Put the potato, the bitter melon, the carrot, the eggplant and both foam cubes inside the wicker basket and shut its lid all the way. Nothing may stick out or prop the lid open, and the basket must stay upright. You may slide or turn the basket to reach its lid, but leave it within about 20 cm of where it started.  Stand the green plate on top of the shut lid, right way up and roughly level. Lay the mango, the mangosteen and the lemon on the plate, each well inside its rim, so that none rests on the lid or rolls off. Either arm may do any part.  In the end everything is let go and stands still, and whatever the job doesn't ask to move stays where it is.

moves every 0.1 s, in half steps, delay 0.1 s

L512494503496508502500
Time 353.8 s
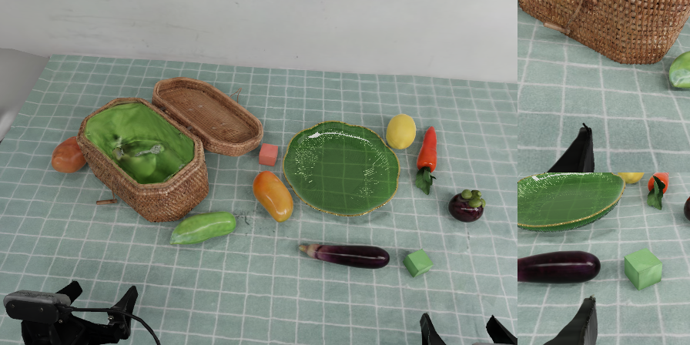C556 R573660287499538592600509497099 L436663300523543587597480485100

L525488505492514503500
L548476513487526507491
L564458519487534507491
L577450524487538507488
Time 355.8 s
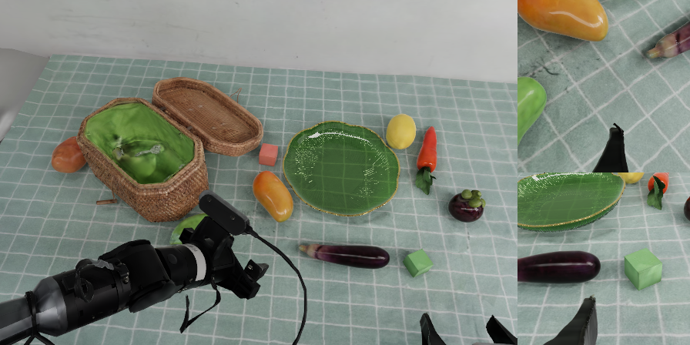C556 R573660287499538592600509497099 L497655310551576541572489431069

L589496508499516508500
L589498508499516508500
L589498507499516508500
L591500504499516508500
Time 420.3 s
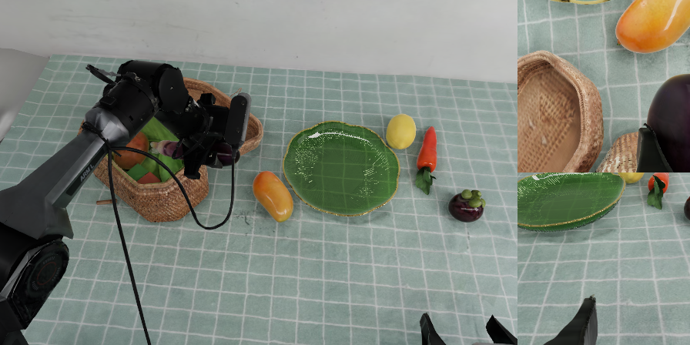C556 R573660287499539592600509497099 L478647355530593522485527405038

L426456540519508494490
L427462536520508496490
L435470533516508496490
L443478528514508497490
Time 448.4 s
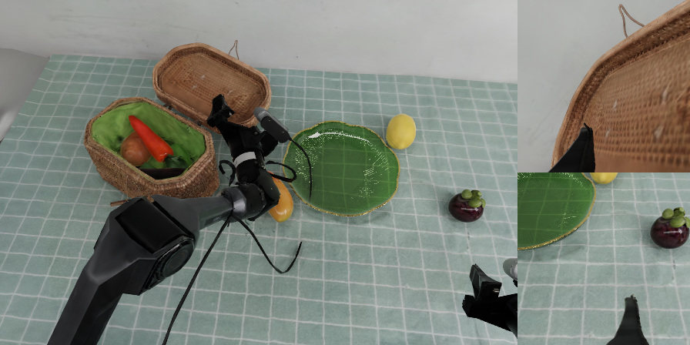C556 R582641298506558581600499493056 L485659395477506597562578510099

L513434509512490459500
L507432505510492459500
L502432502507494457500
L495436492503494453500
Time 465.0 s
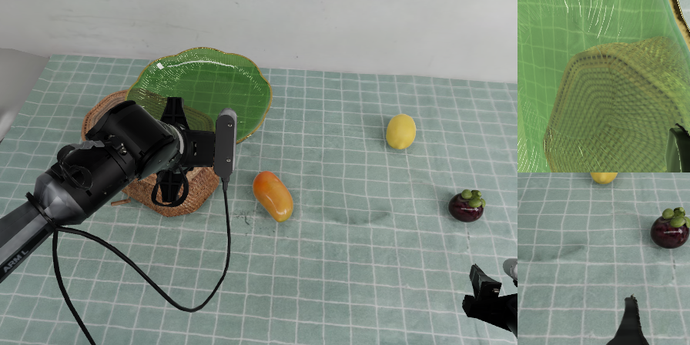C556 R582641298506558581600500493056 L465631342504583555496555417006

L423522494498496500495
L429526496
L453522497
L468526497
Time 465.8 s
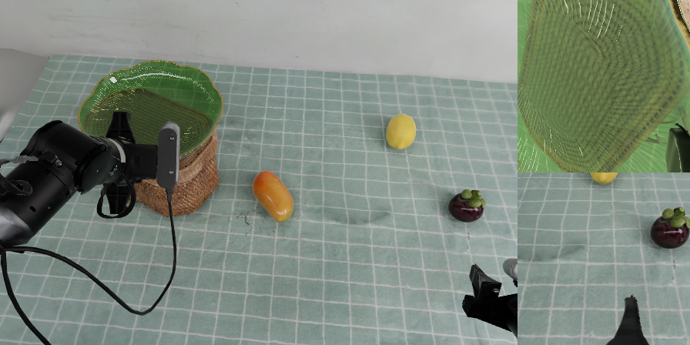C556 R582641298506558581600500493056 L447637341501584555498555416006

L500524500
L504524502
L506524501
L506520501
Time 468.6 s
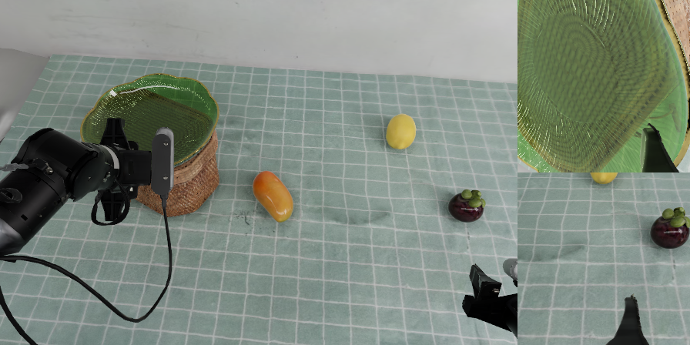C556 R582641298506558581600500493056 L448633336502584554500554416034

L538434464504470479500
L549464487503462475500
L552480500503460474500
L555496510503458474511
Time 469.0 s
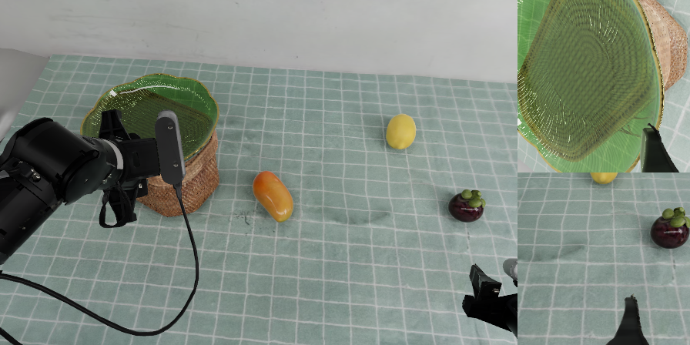C556 R582641298506558581600500493056 L455625332503584555518553418034

L556504516503458474511
L558506518503458474515
L558506520505458473510
L559508522505458473515
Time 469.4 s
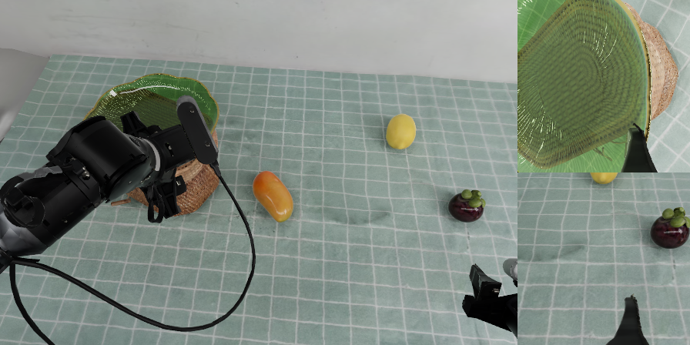C556 R582641298506558581600500493056 L466627334502583555547548426053

L559510522505456473511
L559512522505458471515
L559514522505458473510
L557516522505458473515
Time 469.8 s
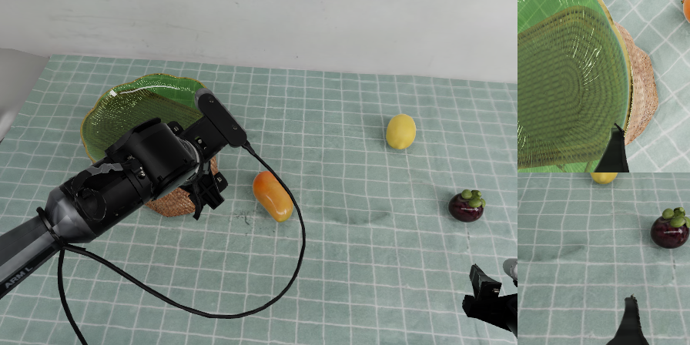C556 R582641298506558581600500493056 L474630336500583556567541439070

L557516522505458473511
L553518522505458473514
L551520521505458473510
L549524521507458475509
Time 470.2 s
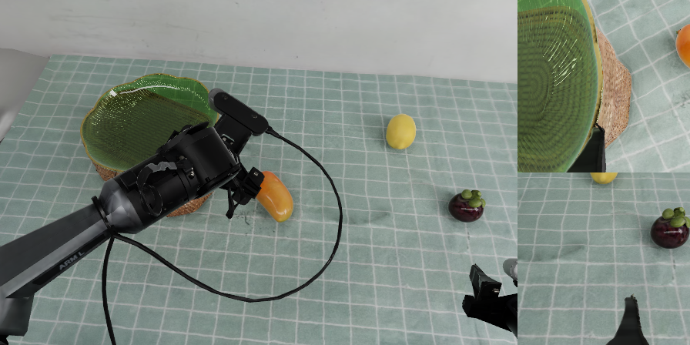C556 R582641298506558581600500493056 L484636340498583556587529460091

L549526521507458475505
L547528521507458475500
L546528519505458473500
L546528519507460473500
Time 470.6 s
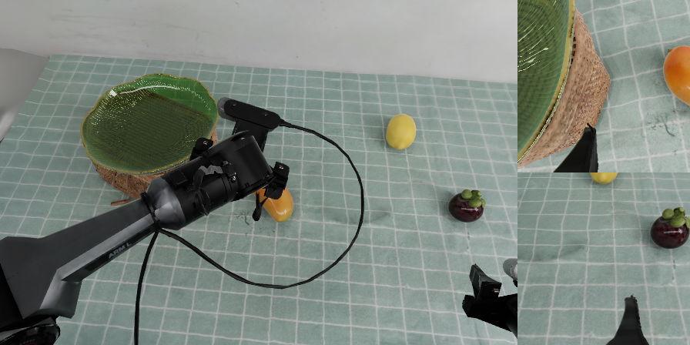C556 R582641298506558581600500493056 L490641342495583556596519480095

L546528517507460473500
L544530517507460473500
L544530517507460473500
L544530517507462473500
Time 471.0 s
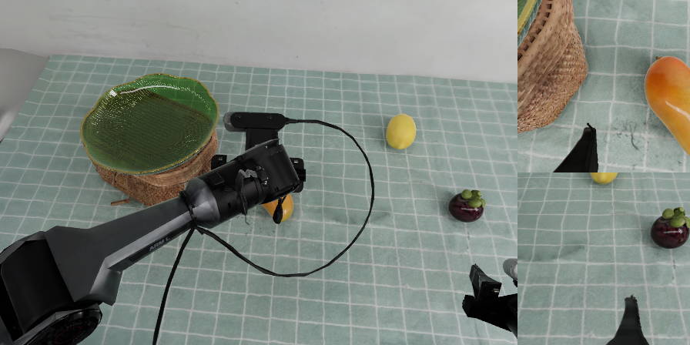C556 R582641298506558581600500493056 L497649345492583555600505508095

L540526516508466477500
L532516513508474481500
L527510511508480483500
L525506509508482485500
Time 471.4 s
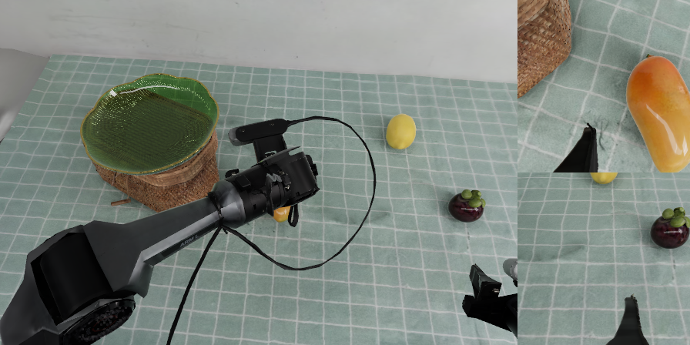C556 R582641298506558581600500493056 L501654346490584554597496525095

L525504509507486487500
L523504508507488489500
L519502506507490491500
L519502506507490491500
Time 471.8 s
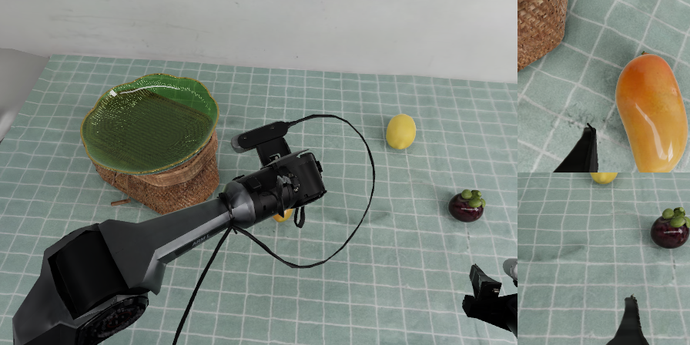C556 R582641298506558581600500493056 L504657347490584554593489535095

L519502506507490491500
L517500506505492493500
L513496505506496495500
L509492505506500497500
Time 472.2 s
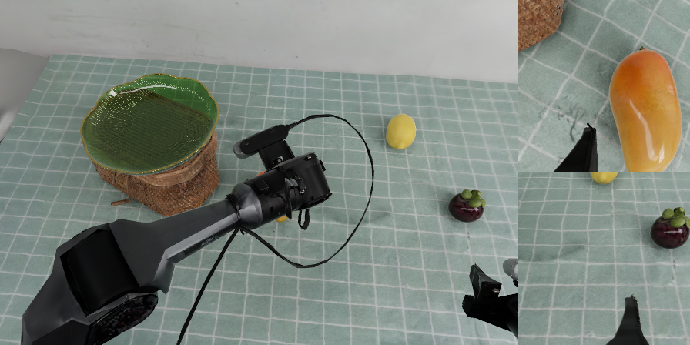C556 R582641298506558581600500493056 L506659348489584554590486540095

L506490503
L506490503
L506490503
L506490501
L506490501
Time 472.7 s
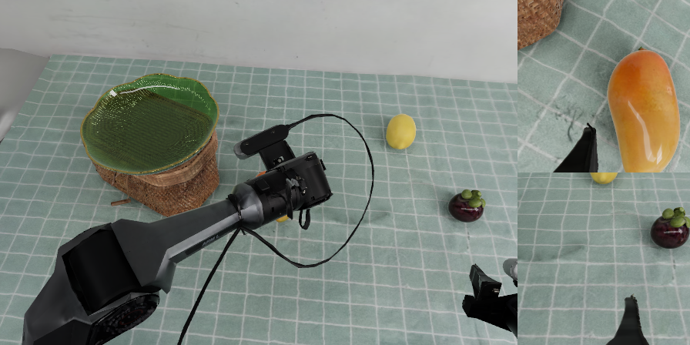C556 R582641298506558581600500493056 L506659348489583554590485540095

L506492501
L504494502
L502496502
hold
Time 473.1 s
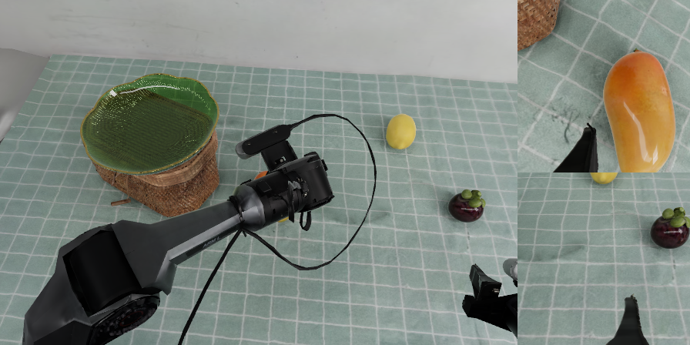C556 R582641298506558581600500493056 L507658348490583555591485539095

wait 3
L497516506498498502500
L494534515
L490556523496496504500
L487576528495494509500
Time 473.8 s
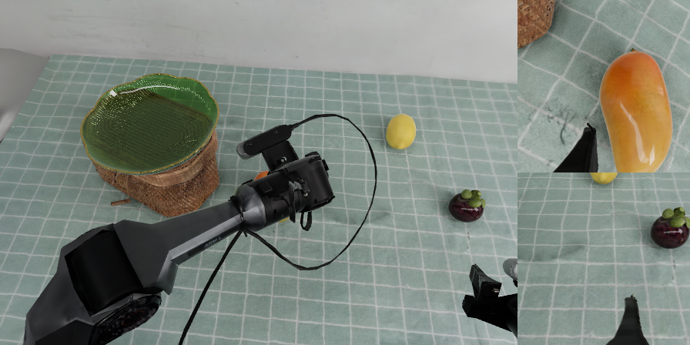C556 R582641298506558581600500493056 L507660349491582556591484539095

L481586528491494511500
L481580526491494511500
L484560520495496509500
L488546517497496506500
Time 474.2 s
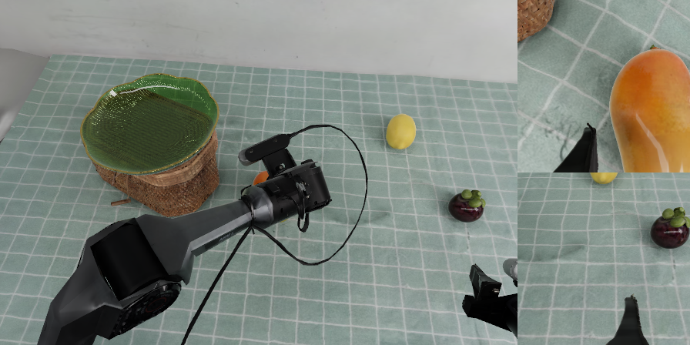C556 R582641298506558581600500493056 L506671353485584553590489542095

L488540517496496504500
L490538515496496504500
L489534513496496504500
L489528511
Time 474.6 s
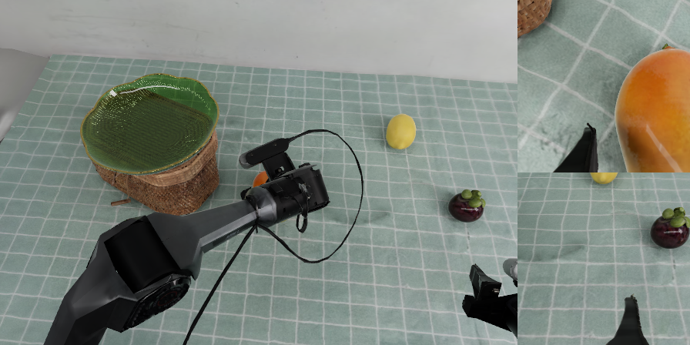C556 R582641298506558581600500493056 L505677355483584552590492542095

L489526509
L491524509
L489526509498496504500
L489528509496496504500
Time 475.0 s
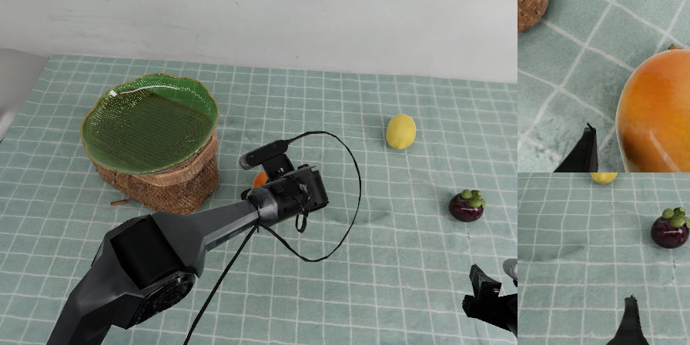C556 R582641298506558581600500493056 L505679356483584552590492543095

L489524507496496504500
L489516507498498502460
L490512503498498502460
L490512503498498502460
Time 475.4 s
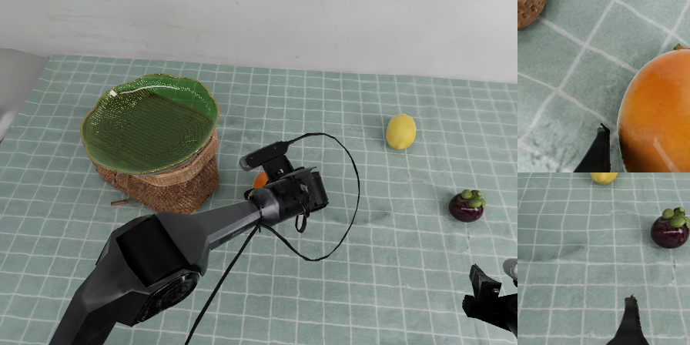C556 R582641298506558581600500493056 L505681357482584551590493544064

L488510503498498502460
L488512503496498502460
L490510501498498502460
L492510501498498502460
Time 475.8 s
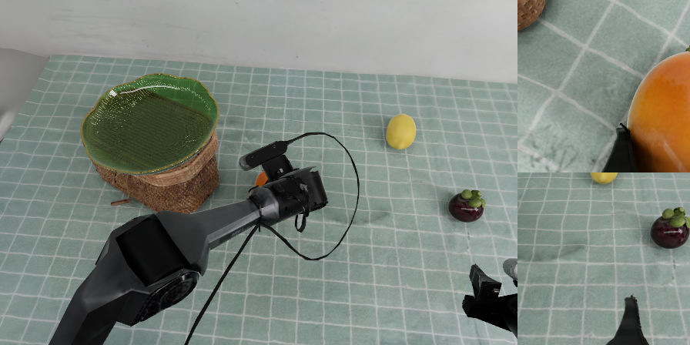C556 R582641298506558581600500493056 L504681357482584551590493544062

L494510499
L494508499
L496508498
L496508498
L496508498
L498508498
L498506498
L496506498
L498506498
L498506498
L498506498
L498506498
L498506498
L498506498
L498504498
L498504498
L498504498
L498504498
L498504498
L499478494
L501452492
L499410488502504498490
L498370484507506493490
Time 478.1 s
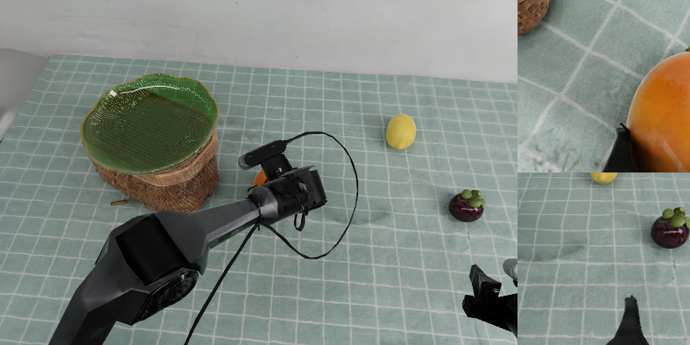C556 R582641298506558581600500493056 L503681356479584550590496544062

L501330492516508484490
L506358497516506484490
L502360498516508484490
L494352499518510484490
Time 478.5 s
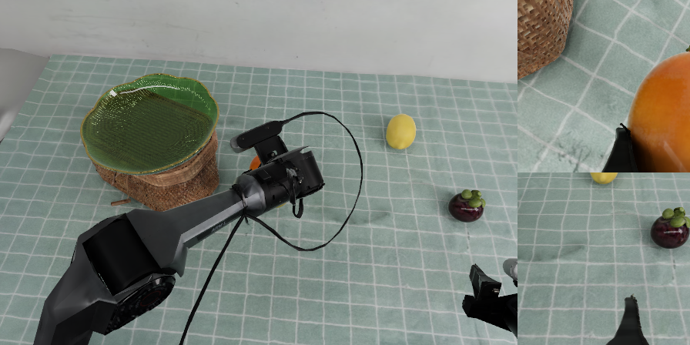C556 R582641298506558581600500493056 L502665356484583554590490542062

L486328503524512481490
L475318507526512481490
L463320510526510483490
L451340515523508486490
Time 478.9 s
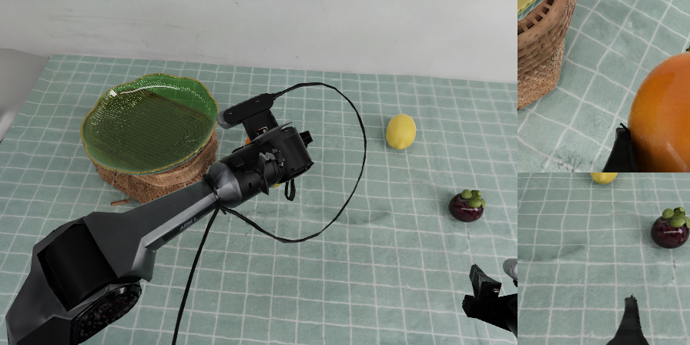C556 R582641298506558581600500493056 L498643357493578562592480535062

L446354518521504488490
L442376520517502490490
L440392519513500491490
L435408517509500491490
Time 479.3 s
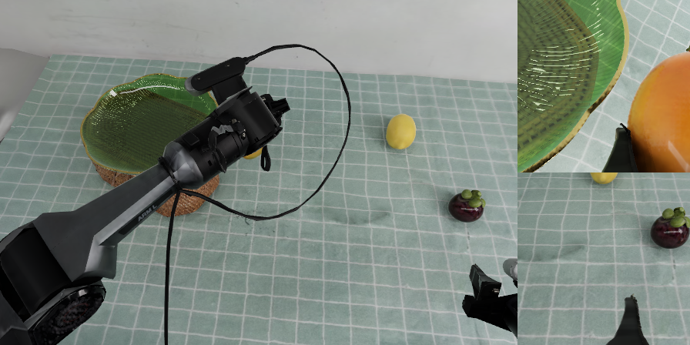C556 R582641298506558581600500493056 L488630362493575566592478534062

L431418517507498491490
L430426520507498493490
L430432520508498495490
L430438520508496495490
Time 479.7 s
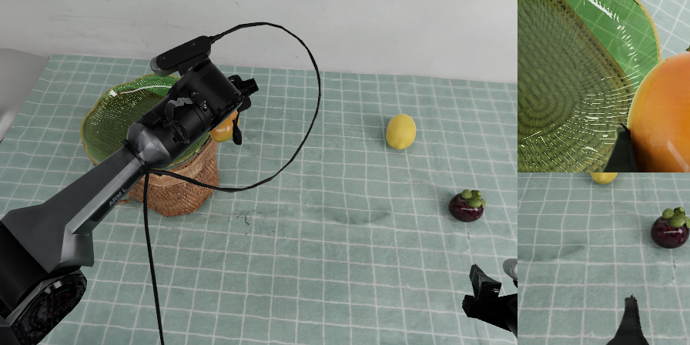C556 R582641298506558581600500493056 L475627367490576564591480537062

L430442520506496495490
L432446519506496495490
L432450521506496497490
L434456521506496497490
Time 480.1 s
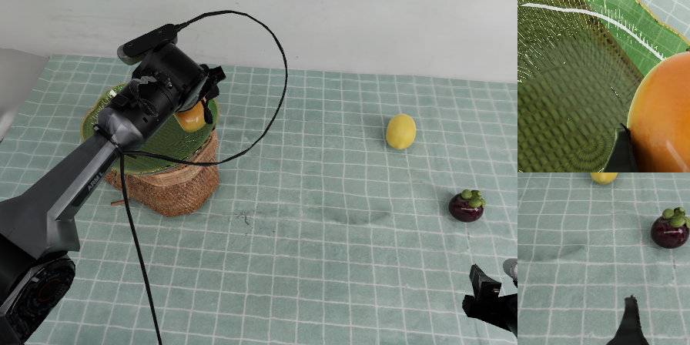C556 R582641298506558581600500493056 L463627371486577562589483542062

L434462523504496498490
L438472525502496500490
L440480525502496500490
L446492524500494500490
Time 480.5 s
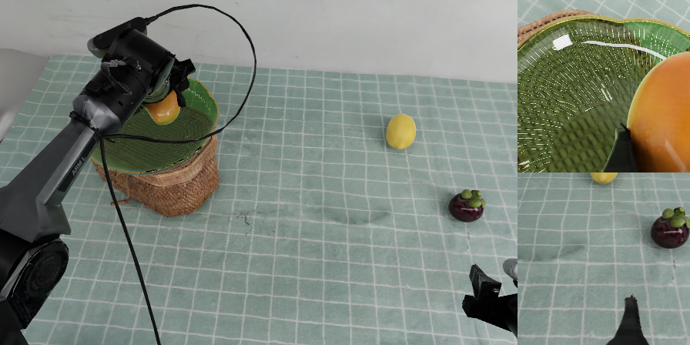C556 R582641298506558581600500493056 L451630376481580558587487547062

L454496523500494500490
L476486517
L489486513504500498490
L497484512506500497490
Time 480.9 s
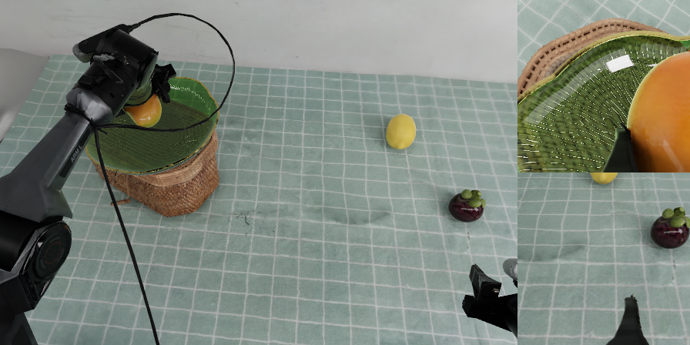C556 R582641298506558581600500493056 L441637379476583551585493552062

L501488514506500497490
L503484514506500497490
L505480512508502495490
L509474509510502495490
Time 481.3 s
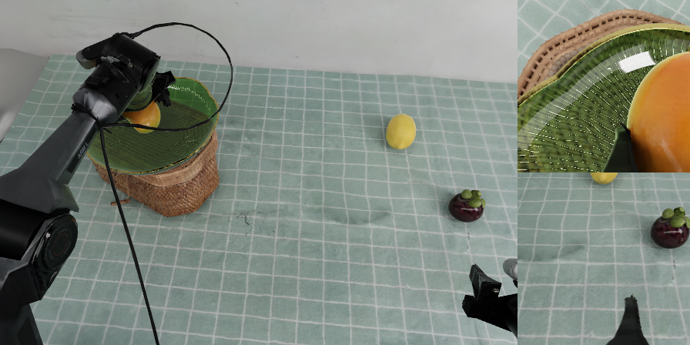C556 R582641298506558581600500493056 L440642380474584548584496553062

L511476509510502495490
L513480509508502495490
L513486507506502497490
L513492507506502497490
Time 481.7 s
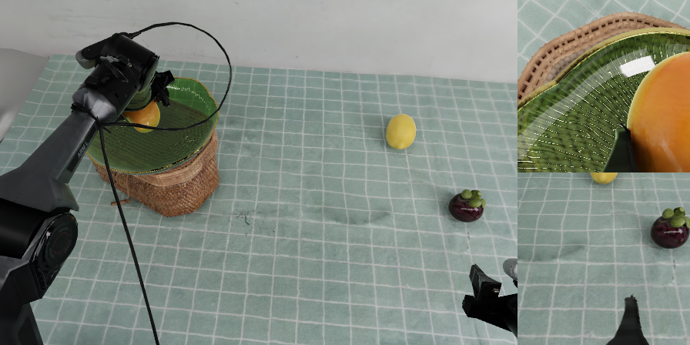C556 R582641298506558581600500493056 L439642381475584548584495553062

L513492507506502497490
L513490507
L513490505
L513490505
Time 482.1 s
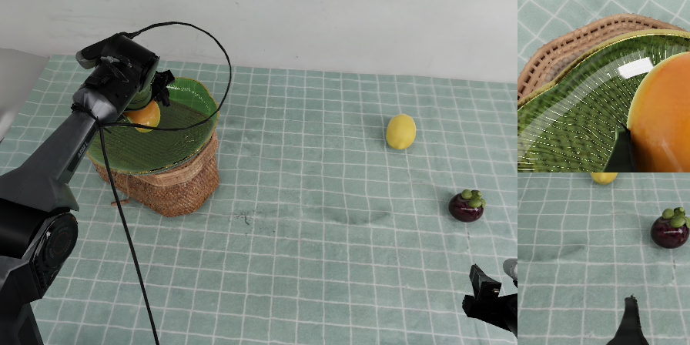C556 R582641298506558581600500493056 L439642381475584548584494554062

L513490505
L513490505504502498520
L511492505504502498520
L508492503504500498516
L506478501506500497500
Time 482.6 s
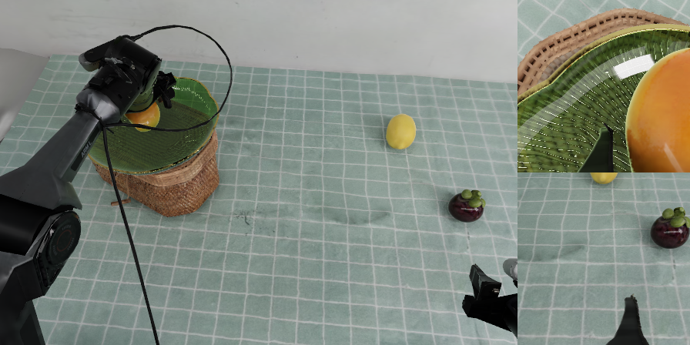C556 R582641298506558581600500493056 L440645382474584547584495554080

L506472499506502497500
L504474500506502497500
L504476500
L504482502
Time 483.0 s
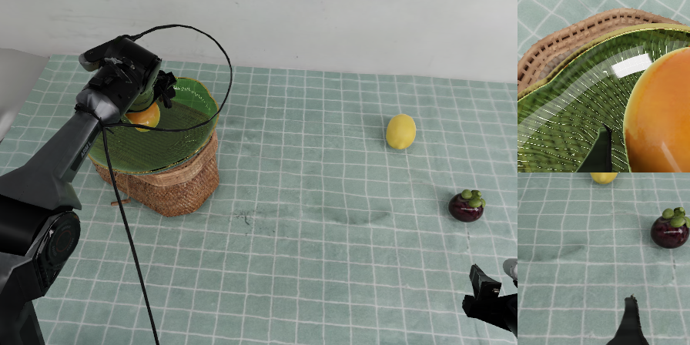C556 R582641298506558581600500493056 L440643381475584549584494554080

L502490502
hold
hold
hold
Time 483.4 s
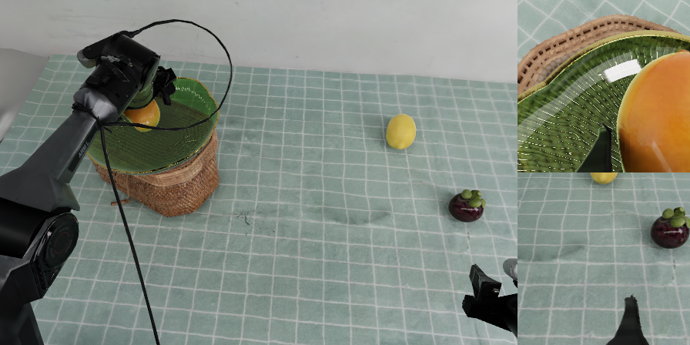C556 R582641298506558581600500493056 L440642382476583550584493553080

R503502524498500502506 L501482494502502500500
R505504546494498503506 L504462485506502499500
R507506568494500505511 L505440473510506499500
R510502577494500503509 L502428464514508499500
R509498561 L498448466510506499500
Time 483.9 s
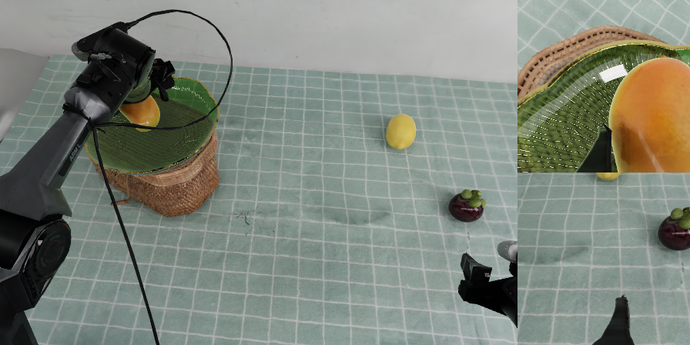C556 R582643305504561579600502494068 L441634380478581555585489551080

R507498566498500500508 L488466459508508499500
R506502574496500500508 L481478450506512501500
R505504586496500500512 L469488439508514503500
R504504590496500500508 L461490436508516503500
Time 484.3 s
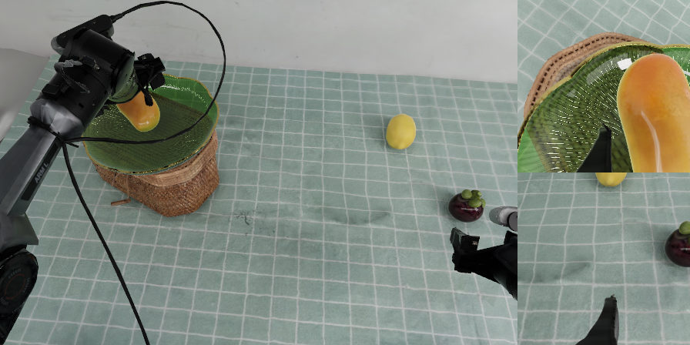C556 R582644317502564576600504494081 L440625370483577562589485544080

R502504590496500500511 L453500435508514503500
R500506593496500500508 L453508435508514503500
R498510591496500500506 L455516434509514505500
R498506591496500498500 L455520436507514505500
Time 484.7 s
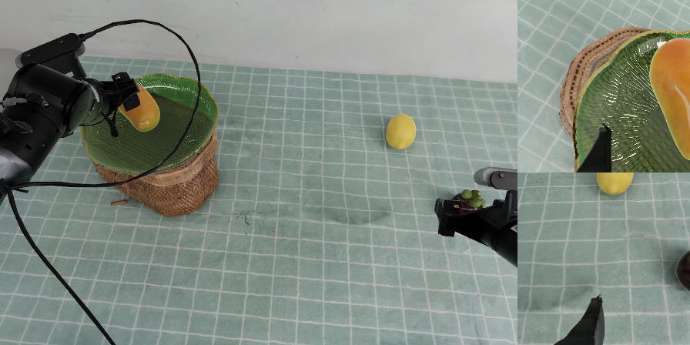C556 R582646331501568573600506493093 L432623359488573567592483535080

R498508591 L455524436507514505500
R496510591498502500500 L455528436505514506500
R496512591 L457530436505512506500
R493514589498502500500 L459532436505512508500
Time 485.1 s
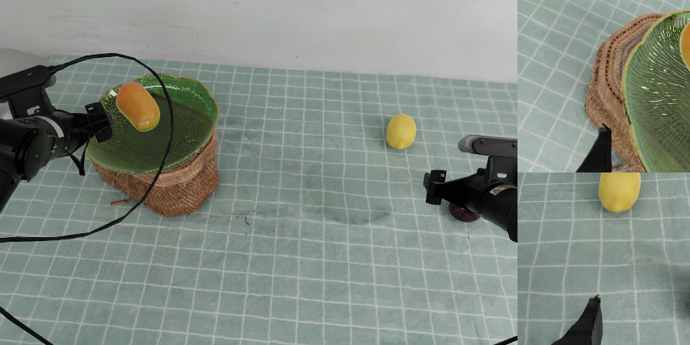C556 R582649345501571571599507492094 L425626348491570571595485527080

R493514589 L461534436507510507500
R492514589498500500500 L461536436507510507500
R491518587 L463538436507510509500
R489520584498502500500 L467540435505508510500
